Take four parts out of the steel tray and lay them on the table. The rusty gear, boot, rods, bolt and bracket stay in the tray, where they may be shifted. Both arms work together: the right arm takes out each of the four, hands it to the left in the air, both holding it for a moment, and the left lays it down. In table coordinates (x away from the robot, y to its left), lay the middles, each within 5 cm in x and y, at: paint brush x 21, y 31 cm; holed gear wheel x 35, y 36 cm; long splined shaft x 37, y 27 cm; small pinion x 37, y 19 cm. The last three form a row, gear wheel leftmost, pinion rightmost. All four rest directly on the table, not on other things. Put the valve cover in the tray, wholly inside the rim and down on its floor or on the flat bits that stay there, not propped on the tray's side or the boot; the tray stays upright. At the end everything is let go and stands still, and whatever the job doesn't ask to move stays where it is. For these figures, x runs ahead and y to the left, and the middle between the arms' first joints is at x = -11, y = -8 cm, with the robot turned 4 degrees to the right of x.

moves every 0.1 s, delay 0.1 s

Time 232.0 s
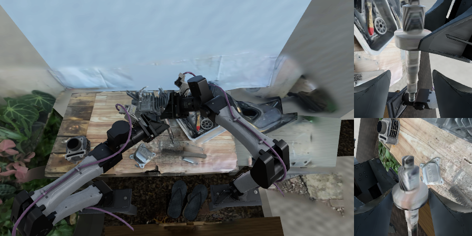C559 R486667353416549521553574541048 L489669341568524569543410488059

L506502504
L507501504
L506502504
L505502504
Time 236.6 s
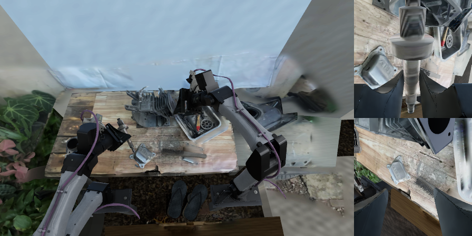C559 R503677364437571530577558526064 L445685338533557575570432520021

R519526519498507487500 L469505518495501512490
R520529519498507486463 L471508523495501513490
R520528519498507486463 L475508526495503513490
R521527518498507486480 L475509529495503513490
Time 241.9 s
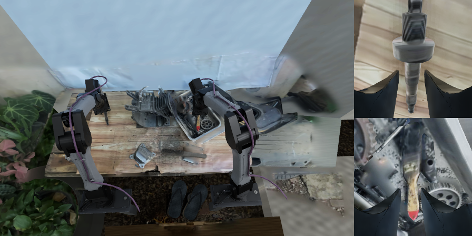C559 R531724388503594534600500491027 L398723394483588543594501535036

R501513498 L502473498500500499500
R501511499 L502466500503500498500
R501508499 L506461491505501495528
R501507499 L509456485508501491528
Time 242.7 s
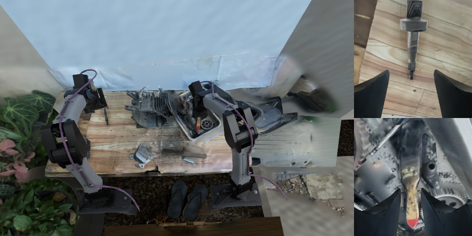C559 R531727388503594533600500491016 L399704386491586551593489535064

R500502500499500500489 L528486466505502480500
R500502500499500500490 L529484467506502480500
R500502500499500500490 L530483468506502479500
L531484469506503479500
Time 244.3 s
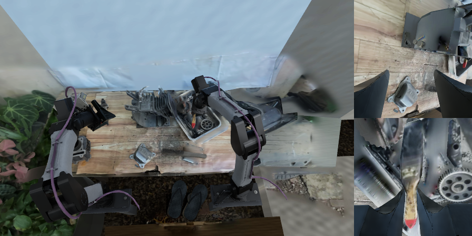C559 R522711383478591536596526494016 L424684360536559572573433518064

R473460473507495530490 L541491473501506478500
R473459472507495530490 L543491473501507478500
R473457470507494530490 L544491473501508478500
R474457468506494530490 L544492474499508478500
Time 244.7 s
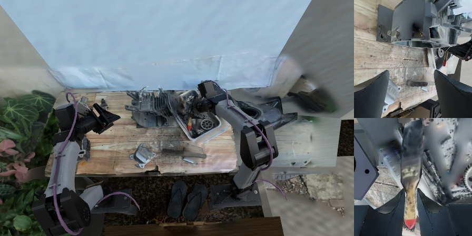C559 R516704376454579540586551498016 L433678355547545576562422508064

R475456467505493530490 L544493474498508478500
R476456466505493529490 L543493474497508478500
R477456464504492529490 L542494474496509478500
R478456462504492529490 L541495475495509479500
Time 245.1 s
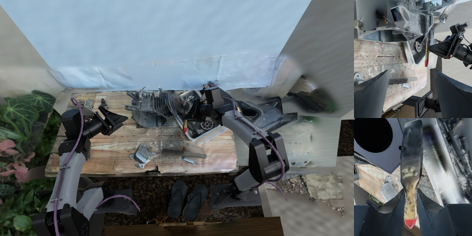C559 R510696368433561542569573504016 L445672351559529576548413497064

R478455461503491529490 L540497475493510479500
R479456460501491529490 L539497476492510480500
R478456459500489528490 L538497477492511481500
R478457457499488528490 L536497478492511482500
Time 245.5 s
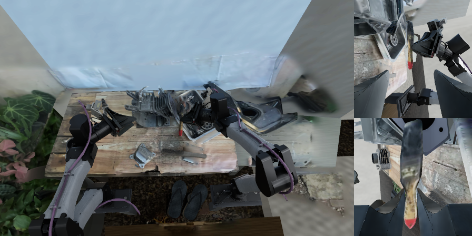C559 R505685361417538541546588510016 L457667347570514570532406488064

R477457455498486527490 L535497479491510483500
R477458453496484526490 L534497480490510484500
R476459453495482524490 L532500486490508487500
R478461456494482521490 L529506491490506491500
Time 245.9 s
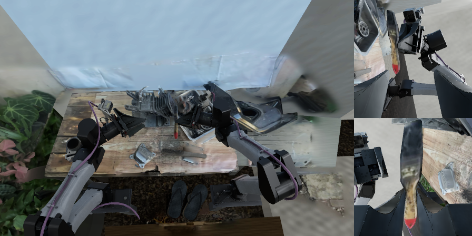C559 R498674352406513532518597516016 L469659342580500561514403482064

R484471464494485515490 L520513496489503495500
R487478469494486512490 L516515499491501497500
R487482472495486510490 L514514501494501498500
R487484473496486509490 L515514501494501499500
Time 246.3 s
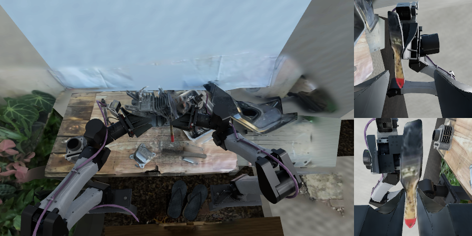C559 R494665345402498520501599515016 L475659343581498558509402485064

R489486475496488508490 L513514500494501500500
R493489480497491505490 L509511499495500500500
R496494484497494502490 L509508499497500499500
R498495487499495501490 L510507499
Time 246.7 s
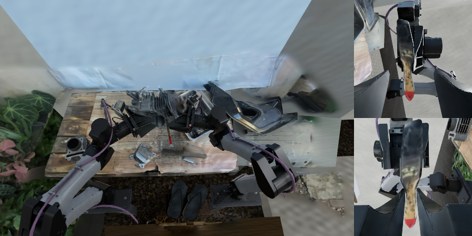C559 R491663342401493513494599510016 L478660343581500559509401487064

R498495487501496501490 L511508499497501500500
R498495488501496501490 L511508499496501500500
R498495488502496501490 L511506499
R500495490502497501490 L511503500
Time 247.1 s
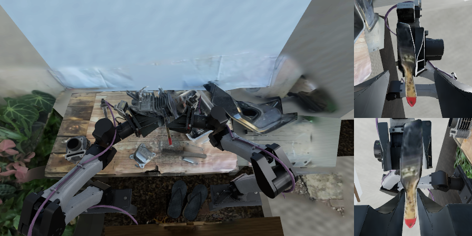C559 R491663340401493511494599509016 L481662344581501559509401489064

R501495493 L508501499
R501494495 L506499499
R501493496 L504498498
R501495498 L504498497
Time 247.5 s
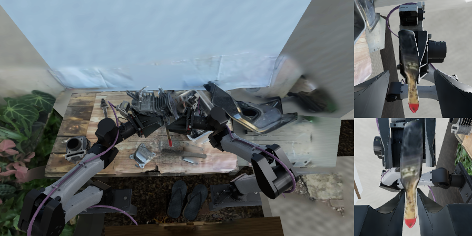C559 R491662339401492509493599510016 L482663345580501559510401489064

R500498500 L504499497
L504499496
L503499497
L502500498
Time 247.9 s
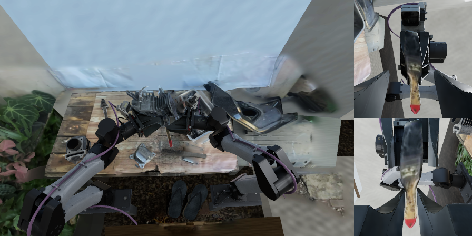C559 R491662338401492509493599511016 L483662344581501559509401490064

hold
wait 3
L500498500
L500496501
L502496501
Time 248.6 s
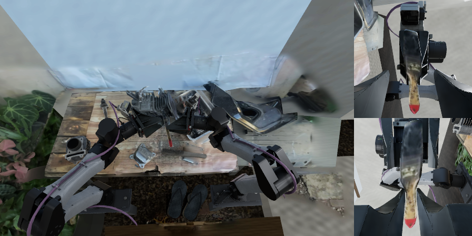C559 R491662338401492509493599511016 L483662344581500558508401489064

L504499501
L508503502
L510504503
L507502504
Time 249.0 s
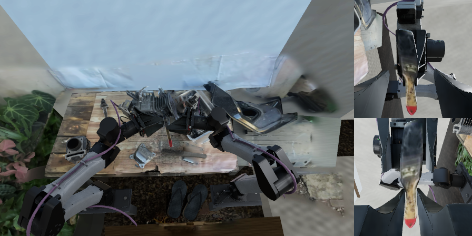C559 R491662338401492509493599511016 L486662344582501557508401490064

L505500505
L505499505
L505500505
L504500504
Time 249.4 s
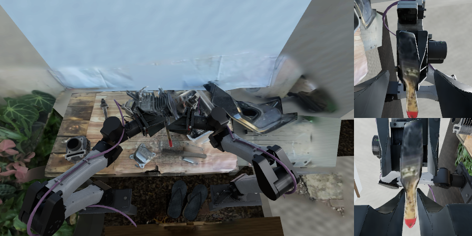C559 R491662338401492509493599511016 L488662345582501557508401490064

L504500504
L504499504
L503500504
L501500503
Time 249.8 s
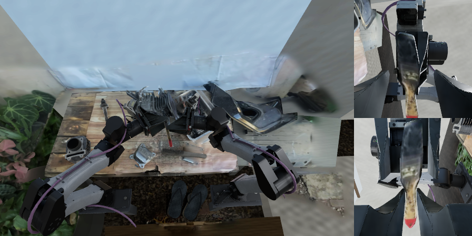C559 R491662338401492509493599510016 L490662345582501557508401490064

L500500503
L499500502
L499500502
L499500502501499500460
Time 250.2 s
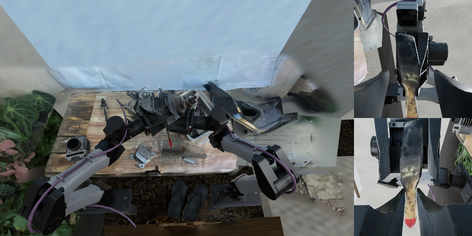C559 R491662338401492509493599510016 L490662345582501557508401490064

L499500502501499500460
L500500501500499500465
L499500500500500500485
L499499500500500500486
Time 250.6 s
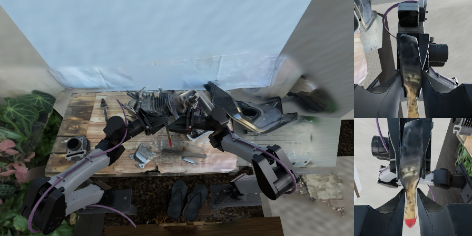C559 R491661338401491509492599511016 L490662346582501558508401490027

L499499500500500500486
hold
hold
hold
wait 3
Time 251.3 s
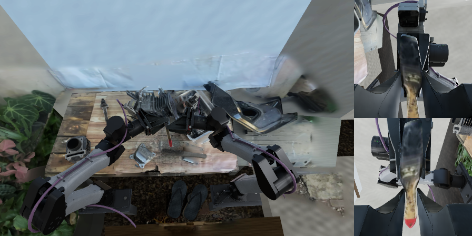C559 R491662338401492509493599511016 L490662346582501558509401490027

R500500500500500500518
R500499500500500500518
R500499500500500500513
R500498499
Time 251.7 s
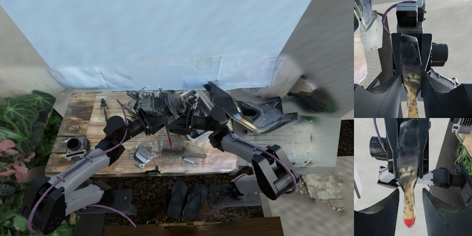C559 R491662339401493509494599509032 L490662346582501558509401490027

R500497499
R501497500
R512503505504501498500 L488508498500499505490
R524510510506501494500 L476517496500498509490
R529512511507501493500 L471520495501498511490
R522513508513500491540 L472530493500499514490
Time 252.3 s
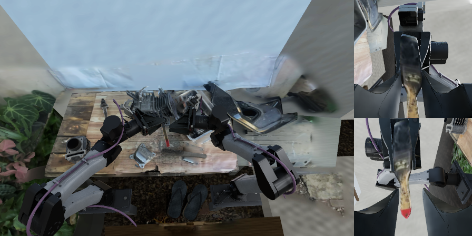C559 R495667342401499512500600507032 L484662346579506561514401491027

R512514504517498488540 L474544492497500518490
R506508504519498490537 L480542493497501515490
R506507507523498490515 L479542492498501516490
R507510511523498488508 L475546492497501518490
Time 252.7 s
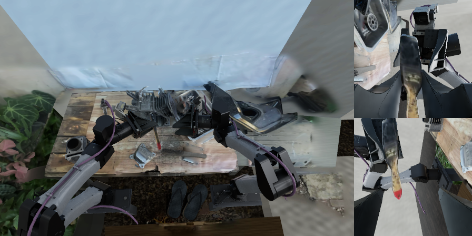C559 R498675343401512510514598514086 L476670345575520563529405495027

R506507510521498490500 L479540493497501515490
R507509514523498489500 L478539494498501516490
R508515517521498486500 L474541493496501518490
R507514516518499488500 L478534494497501515490
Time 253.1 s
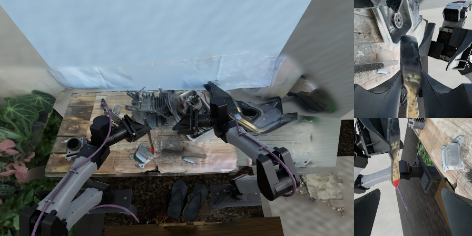C559 R499679344403525507526593526086 L467681343569537563545411502027

R508515519519497487500 L477528497499502516490
R510517520518496485500 L473528497499502517490
R508513518517497488500 L479520499500502514490
R510514520518496487500 L477519502500503515490
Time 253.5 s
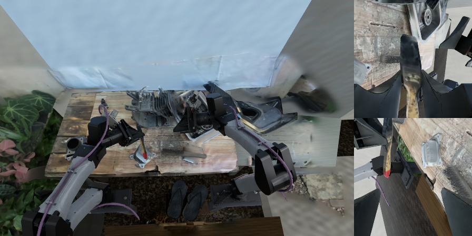C559 R501685347407537506537585539086 L459689341561550561559419507027

R513516519517495484500 L472523503498502517490
R510512518514496488500 L476522504498501514490
R512514520515495487500 L474523504498502516490
R515515520514494484500 L469524505496501518490
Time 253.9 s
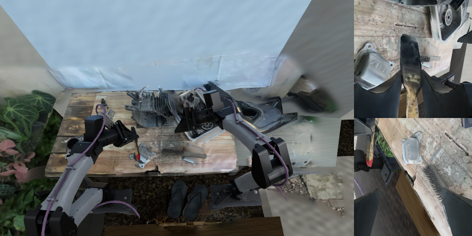C559 R503690349413549506545575549086 L452693341554560559570429509027

R513512518512495487500 L474520505497501515490
R515513520513494486500 L472521506497501517490
R518513520512493484500 L467523507496501519490
R514511518511495487500 L473520506496501515490
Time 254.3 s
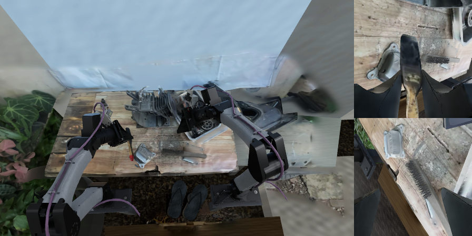C559 R507694352422562504552563558086 L443698343543571556580441512026

R517512520512494486500 L469522507496501516490
R520513519510493483500 L465523507494501518490
R516510517508494487500 L471520506495501515490
R518512519509493486500 L469521507494501517490
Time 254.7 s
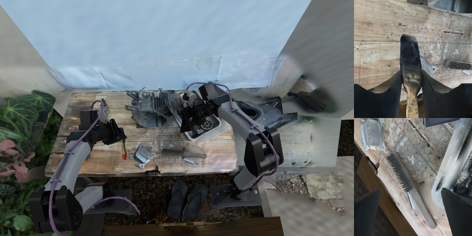C559 R511698356431572504556549567086 L434703345532579553588455515026

R522512519508492484500 L465521509494501518490
R518510518507493487500 L470519507494501515490
R521511519508492485500 L468521508493501516490
R525511519507492483500 L465521510492502518490
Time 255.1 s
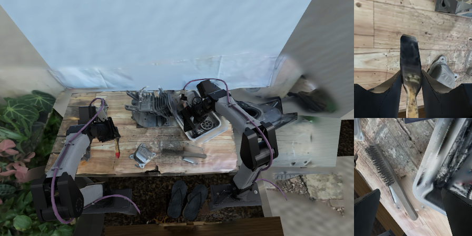C559 R516701359442581503556538574086 L426706349520585549594469515026

R521509518506493486500 L469519508493501515490
R524510520506493485500 L467520509492501516490
R527511520505492484500 L464520512492501518490
R524510519505493486500 L469519510493501516490
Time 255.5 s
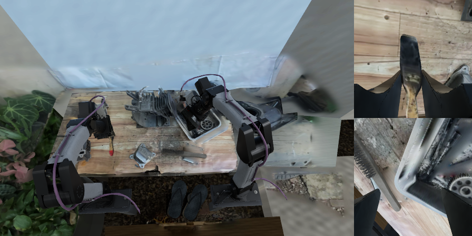C559 R521704364455589502554525580086 L417710354508589544598484515026

R526510520505492485500 L466520511492502516490
R529510520504491484500 L463519515492502517490
R527509519504492486500 L467517514493502516490
R528511519503492485500 L469521512492502515490
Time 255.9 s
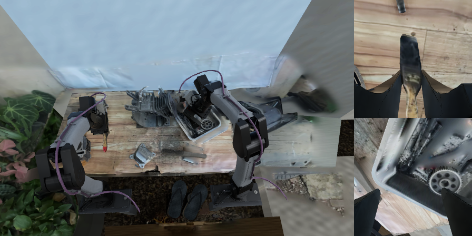C559 R528707369468595502549515586086 L407714359495592539599500514026

R527510517502492486500 L471520511493502514490
R526510518502493486500 L472521512493501513490
R523509514502495489500 L477519505493501511490
R518511511502496492500 L484518502494500508490
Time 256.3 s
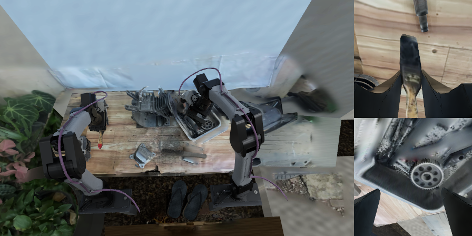C559 R534710373480598502543507590086 L400718364485592535599512511026

R515512508501497494500 L489518499495500505490
R512514507500498495500 L492518497496500503490
R511516505499499496500 L493518496496500502490
R511516504499500496500 L494518494495499502490
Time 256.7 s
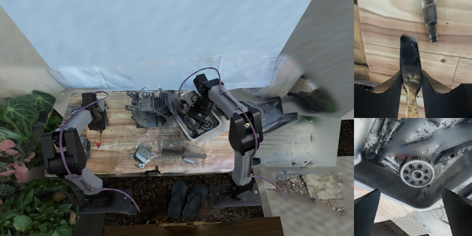C559 R536712375484599504540503592086 L398719366482591536598516511026

R511516502498500496500 L495521491494499502490
R512517500497500496500 L496522491494499502490
R511519499497500497500 L496521490494499501490
R510516498497501497500 L497521488493499501490
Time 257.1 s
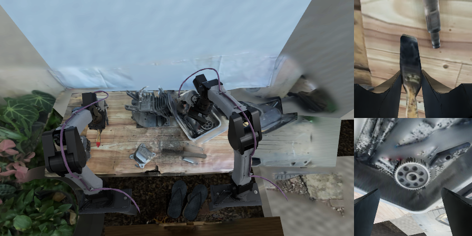C559 R537714377486599505539501592086 L398721367480591536598517511026

R509513497497501498500 L498519487493499501490
R508511496497501498500 L498518487494499501490
R508511496497501498500 L498517487494500500490
R508511496497502498500 L498517487494500500490
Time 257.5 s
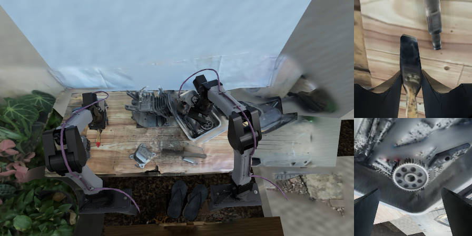C559 R537714377486599505538501592086 L397721368480591536598517511026

R508511497497502498500 L499517486494500500490
R507509497498501499500 L500513489495499500490
R504506498 L500506494
R501502499 L500501498
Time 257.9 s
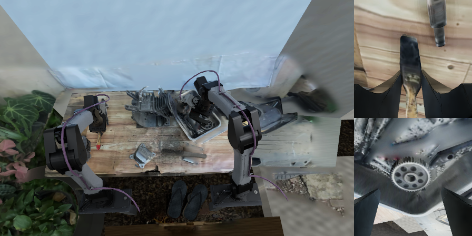C559 R539717376488599503540502592086 L397726364480593531598518510026

L500500499
hold
R503507500499503498500 L500500499500500500516
R506514499498506496500 L500500499500500500516
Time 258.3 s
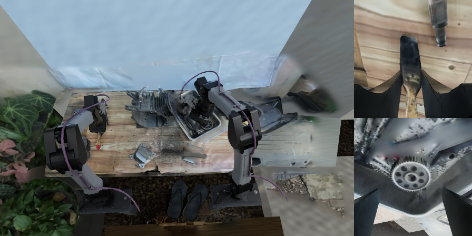C559 R539717376488599503540502592086 L397725364479593531598518510028

R506520497498506497500 L501500499500500500512
R504522496498505498500 L505502499
R502517497498504499500 L505490500
R501514498499503499500 L504478500
